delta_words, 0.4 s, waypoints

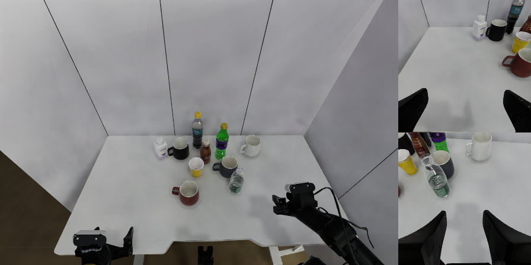R 302 640 313, -18 65 74, 98 4 20, 48. L -258 649 200, 0 52 86, 100 0 0, 100. Camera 845, 1 71 70, 100 -1 0

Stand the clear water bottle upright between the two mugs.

R left 111 up 2 away 95 tipnear 1 ccw 1 tipright 3 close 1
